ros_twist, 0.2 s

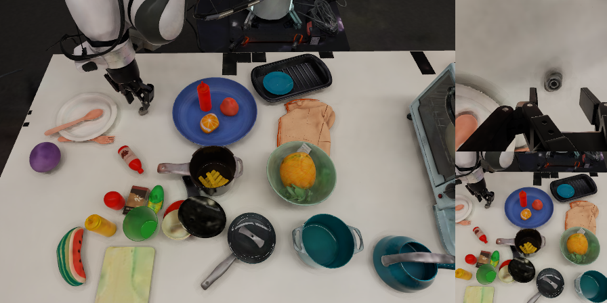R 505 -427 54, 1 0 -100, 42 91 0, 49. Camera 976 -170 661, -45 0 -89, 0 100 0

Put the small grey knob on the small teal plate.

twist: {linear: {x: 0.001, y: -0.002, z: -0.082}, angular: {x: -0.01, y: -0.02, z: 0.00}}
gripper: {position: 0.050}
